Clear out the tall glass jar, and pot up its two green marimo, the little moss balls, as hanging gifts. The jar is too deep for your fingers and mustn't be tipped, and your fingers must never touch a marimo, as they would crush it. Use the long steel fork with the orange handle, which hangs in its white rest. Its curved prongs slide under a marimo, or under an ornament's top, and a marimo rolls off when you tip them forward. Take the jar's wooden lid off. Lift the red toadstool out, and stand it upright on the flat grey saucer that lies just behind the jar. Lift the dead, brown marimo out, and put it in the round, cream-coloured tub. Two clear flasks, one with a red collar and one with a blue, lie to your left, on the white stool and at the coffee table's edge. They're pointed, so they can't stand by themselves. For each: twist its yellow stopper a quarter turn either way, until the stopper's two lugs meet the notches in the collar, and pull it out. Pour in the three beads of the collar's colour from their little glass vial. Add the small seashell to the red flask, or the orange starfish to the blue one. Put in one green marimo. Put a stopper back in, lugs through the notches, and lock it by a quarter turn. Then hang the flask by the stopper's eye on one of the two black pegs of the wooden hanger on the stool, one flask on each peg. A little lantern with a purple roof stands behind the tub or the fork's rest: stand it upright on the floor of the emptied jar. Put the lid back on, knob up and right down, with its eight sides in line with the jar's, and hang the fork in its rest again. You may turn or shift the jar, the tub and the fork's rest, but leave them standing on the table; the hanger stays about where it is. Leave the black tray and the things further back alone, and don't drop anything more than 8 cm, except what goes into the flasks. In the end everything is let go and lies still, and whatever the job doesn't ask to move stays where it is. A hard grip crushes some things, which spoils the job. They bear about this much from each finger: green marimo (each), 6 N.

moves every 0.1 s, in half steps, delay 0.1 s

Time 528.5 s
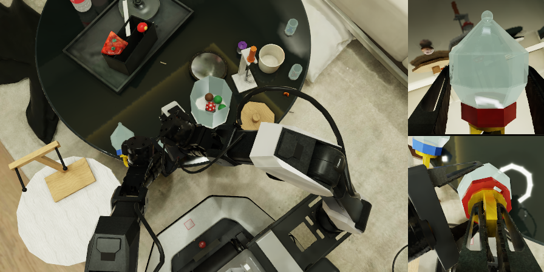C574 R485716313455584531580523556008 L483731315535566567432469566066

R498498499488534503493
R498498499488534503493
R497500498489534502493
R497500498490532503493
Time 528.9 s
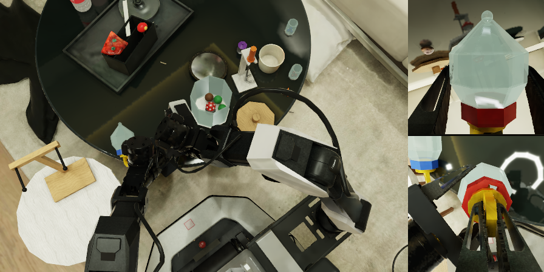C574 R486716313461586534590529531008 L483731315535566567432469566066

R497500498490530503493
R498500499490526503493
R497500498492522501493
R500498497494512501493
